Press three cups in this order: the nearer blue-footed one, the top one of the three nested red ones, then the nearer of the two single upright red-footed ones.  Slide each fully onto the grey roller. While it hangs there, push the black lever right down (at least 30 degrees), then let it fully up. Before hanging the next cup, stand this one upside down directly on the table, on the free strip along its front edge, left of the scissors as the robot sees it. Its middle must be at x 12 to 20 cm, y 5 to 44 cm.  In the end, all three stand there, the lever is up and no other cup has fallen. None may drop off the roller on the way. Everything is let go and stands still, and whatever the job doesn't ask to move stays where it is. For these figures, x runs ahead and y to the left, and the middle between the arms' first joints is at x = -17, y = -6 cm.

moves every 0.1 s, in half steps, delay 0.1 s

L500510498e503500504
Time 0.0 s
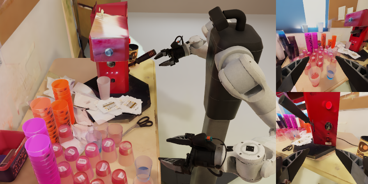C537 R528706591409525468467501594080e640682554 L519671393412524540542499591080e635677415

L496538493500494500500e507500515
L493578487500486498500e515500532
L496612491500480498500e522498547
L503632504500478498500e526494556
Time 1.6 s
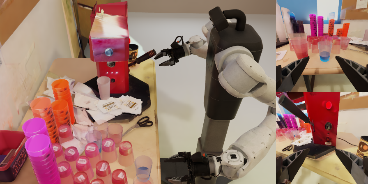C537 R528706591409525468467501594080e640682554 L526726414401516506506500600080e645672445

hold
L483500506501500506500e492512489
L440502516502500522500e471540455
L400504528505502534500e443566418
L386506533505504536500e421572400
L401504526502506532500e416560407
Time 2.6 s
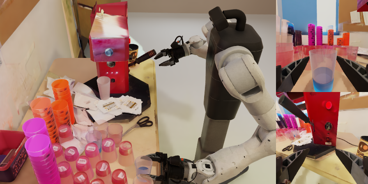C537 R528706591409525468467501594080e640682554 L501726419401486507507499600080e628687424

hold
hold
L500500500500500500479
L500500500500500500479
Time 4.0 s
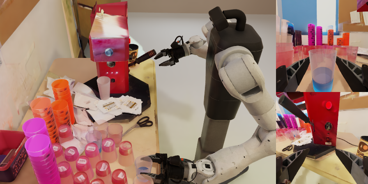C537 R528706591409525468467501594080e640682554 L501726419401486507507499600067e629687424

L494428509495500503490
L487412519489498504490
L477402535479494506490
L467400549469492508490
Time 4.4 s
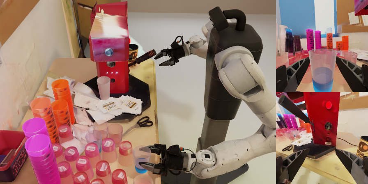C537 R528706591409525468467501594080e640682554 L499712423401486507506507600067e632684426

L461402561467492511490
L456406566468492513490
L453410569470492512490
L453412571470494512490
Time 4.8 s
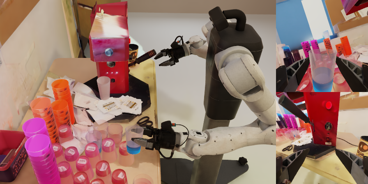C537 R528706591409525468467501594080e640682554 L491694436402482506499533594067e631687434

L452414575470494512490
L450416575470492512490
L450416577470492512490
L450418577469494510490
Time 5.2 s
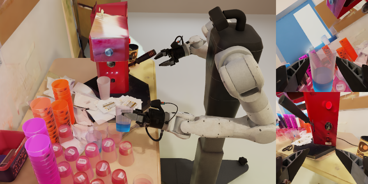C537 R528706591409525468467501594080e640682554 L481678451403477506492556583067e622693441

L449418580469494510490
L449420582468494513490
L469452549483498507490
L489482516
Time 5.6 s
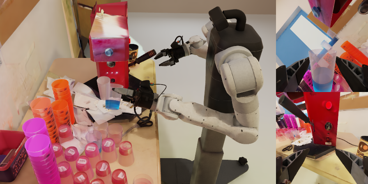C537 R528706591409525468467501594080e640682554 L471664466404472507484572567067e609698446

hold
hold
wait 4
L496502511496500499490e493502497
L484504544485502499490e471508487
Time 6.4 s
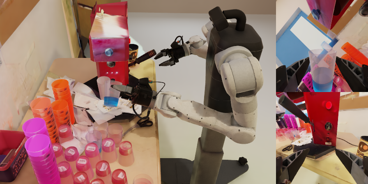C537 R528706591409525468467501594080e640682554 L470663468404472507484573567067e606699446

L474504585471504500490e444514475
L471500612457502500490e420516465
L477494619448500506490e404512458
L487488609442496516490e397504455
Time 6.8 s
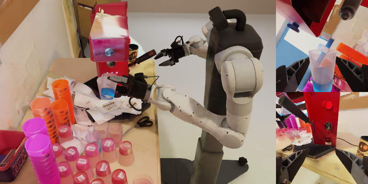C537 R528706591409525468467501594080e640682554 L465664484404475513484587547067e595701441

L493486587443490522490e400496457
L501484565450488526490e411490461
L505484544460490524490e428486468
L503492524475494515490e457490480
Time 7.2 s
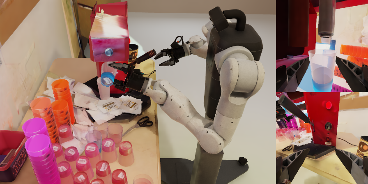C537 R528706591409525468467501594080e640682554 L464662500407466515467594509067e577700434

L500496510489498506490e482496491
hold
hold
hold
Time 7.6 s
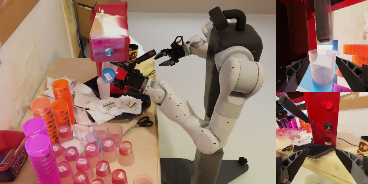C537 R528706591409525468467501594080e640682554 L464661502408463517463593501067e572699432

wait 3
L504504507e501502506
L509510523e504502520
L512510530e505504524
L508506519e503502514
L503502505
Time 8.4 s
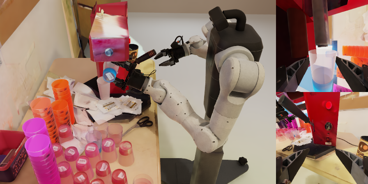C537 R528706591409525468467501594080e640682554 L466662506408463517463593501067e572700434

hold
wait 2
L499500527504500499490e483496516
L500504582e443486542
L506498623e414472558
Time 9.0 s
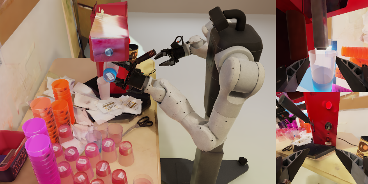C537 R528706591409525468467501594080e640682554 L466664510408464515464593502067e570699437

L509492606497504505490e426472549
L506490552497504505490e466484521
L500496512
hold
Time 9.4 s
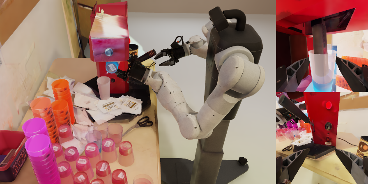C537 R528706591409525468467501594080e640682554 L467663525409463517463593502067e559695444

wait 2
L498498502
L499496504
L497494505
L497492507e531510524
L499494504e542514528
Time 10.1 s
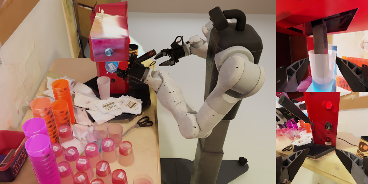C537 R528706591409525468467501594080e640682554 L467662527409462517462593502067e559695445

L495510497499498496490
L496508501
L499502506e527506521
L500500508498500500490e536508527
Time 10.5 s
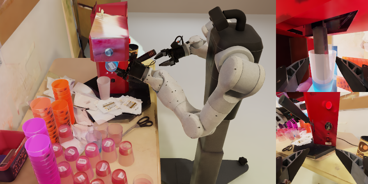C537 R528706591409525468467501594080e640682554 L467662527409463517462593500067e563697449

L499508504
L499506506498500498490
L500504508
L500502508e527504521
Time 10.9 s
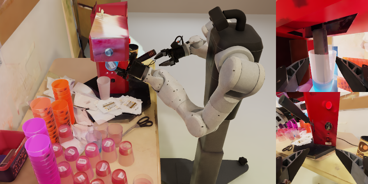C537 R528706591409525468467501594080e640682554 L466662528409463517463593499067e568697453

L500500508496500501490e531504524
L498508500
L498508502498500498490
L497506507
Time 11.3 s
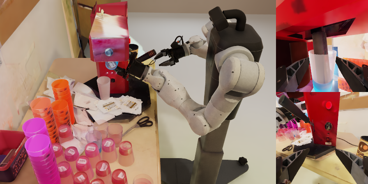C537 R528706591409525468467501594080e640682554 L467662530409463518462592497067e571698456

L497504507496500499490
L498502509
L499500506
hold
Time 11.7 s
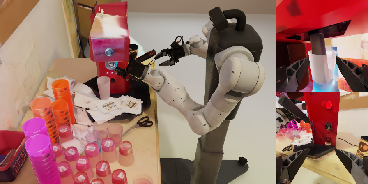C537 R528706591409525468467501594080e640682554 L466663531408464519463593495067e570697456

L501500504
L503500504
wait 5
L501500504500502500514
L501500504500502500513
L500500498500500500509
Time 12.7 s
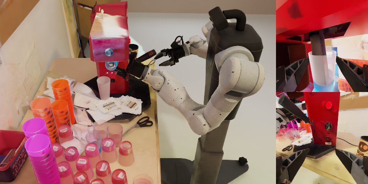C537 R528706591409525468467501594080e640682554 L466663532409464520463593495074e570697456

L499500494
L499500496
L497502496
L507508496498502500500
L520514496498504500500
L527516501498506498500
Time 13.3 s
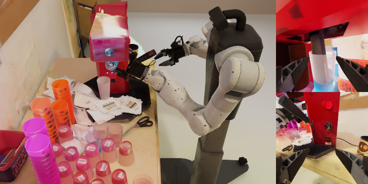C537 R528706591409525468467501594080e640682554 L467664531409464520462593495079e571698455

L527514503496508499500
L527514501496508501500
L522512500498506500500e527506491
L516506491498508500500e525508485
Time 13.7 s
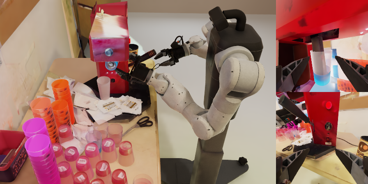C537 R528706591409525468467501594080e640682554 L473667531410465526462592495079e574699450

L509502476500506498500
L507500472498504498500
L508500478498506500500
L506500478498506500500
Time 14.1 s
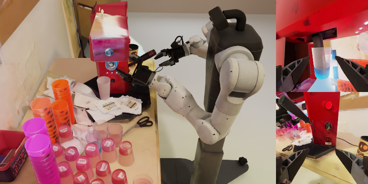C537 R528706591409525468467501594080e640682554 L475668528411466531463593495079e578701446

L506500478
L505500485500504500500
L504502487
L503498485498502500500
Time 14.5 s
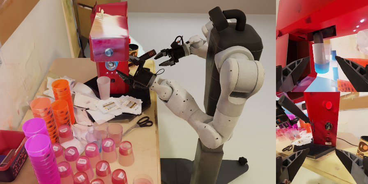C537 R528706591409525468467501594080e640682554 L476668525412466534463593496079e579701440

L504498487498504500500
L502500487
L502500487498502500500
L504498491
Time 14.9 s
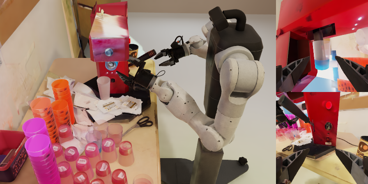C537 R528706591409525468467501594080e640682554 L477668522413466536462593496079e580701437

L502500491500502500500
L502500491
L502500489498502500500
L502498491
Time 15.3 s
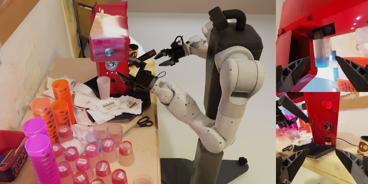C537 R528706591409525468467501594080e640682554 L478668521414467537462593496079e581701435

L500500492500502500500
L500500492
L502500491498502500500
L502498491
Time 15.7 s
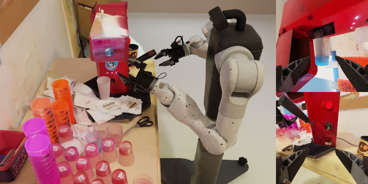C537 R528706591409525468467501594080e640682554 L478668519414467539462593496079e581701432

L502500491500502498500
L502500491
L501500494
L499500496537516482500
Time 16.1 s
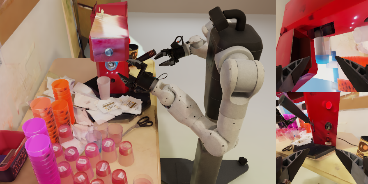C537 R528706591409525468467501594080e640682554 L479668518414468540463593496079e582701431

L500500498576530464500
L499496496588532460500
L497496496587532458500
L496498493587530458500
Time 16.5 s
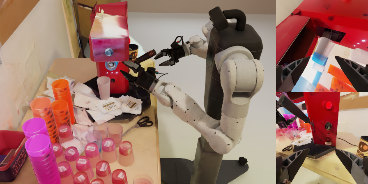C537 R528706591409525468467501594080e640682554 L479669519415468542492586550079e588701436

L498496492588530460500
Re500500500 L499498494549516478500e510500508
L497498495548516476500
Re500500500 L500496500537516482500e500500500
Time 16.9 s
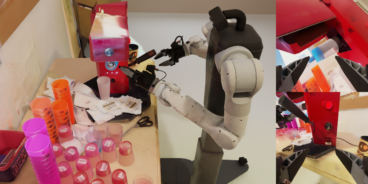C537 R528706591409525468467501594080e640682554 L479669518415468541523547585079e594701441

Re500500500 L499494496511502496500e489502486
L500498498539514482500
Re500500500 L503496504538516484500e500500502
L499496496549516478500
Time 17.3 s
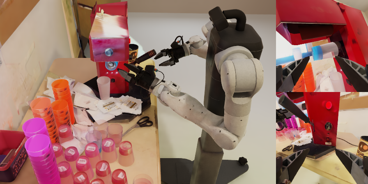C537 R528706591409525468467501594080e640682554 L479669518415468541536521591079e593701441

Re500500500 L500496500539514482500e500500502
Re500500500 L499494496509502496500e487502486
L500496500538516484500
Re500500500 L500496500540516484500e498500498
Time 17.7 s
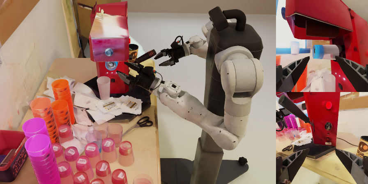C537 R528706591409525468467501594080e640682554 L479668518415468541545494589079e594701440

L497498495549516478500
Re500500500 L500498500537514482500e500500500
L499498496548516476500
Re500500500 L500496500539514482500e497500496
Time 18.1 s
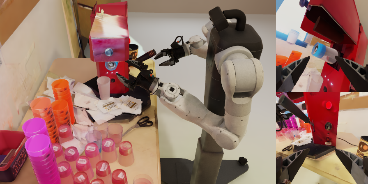C537 R528706591409525468467501594080e640682554 L479669518415468541552458574079e594701441

L499494494549516478500
Re500500500 L500496500538516484500e497500496
L497496495549516478500
Re500500500 L498498498539514482500e498500498
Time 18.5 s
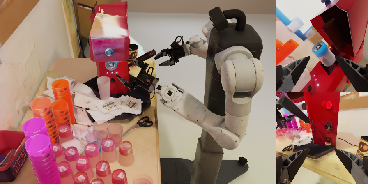C537 R528706591409525468467501594080e640682554 L479668518415467541551429548079e595701441

L499498496549516478500
Re500500500 L500500500537514482500e497500496
L498502498546518476500
L500500500537516482500
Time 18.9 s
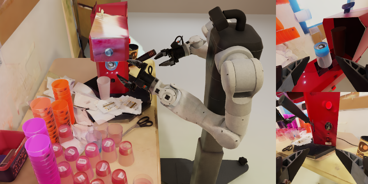C537 R528706591409525468467501594080e640682554 L479668517415467541542410515079e595701442

L497500496509502496500
hold
hold
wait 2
R490470482495490495460
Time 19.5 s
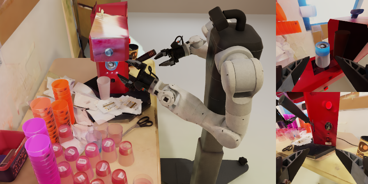C537 R528706591409525468467501594080e640682555 L479668517415467541538407504079e596701443

R480438463488478492460
R473420456490472492460
R473422458490472490460
R473422456490472492466
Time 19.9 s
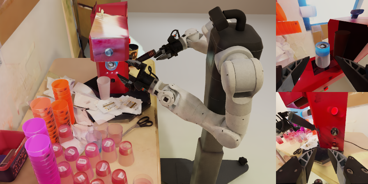C537 R525695584416527453455513588025e639679564 L479668517415467541538407504079e596701443

R473422456490472492483
R473420456488472492500
R471420457491472494500
R460426445491476494500e451472573
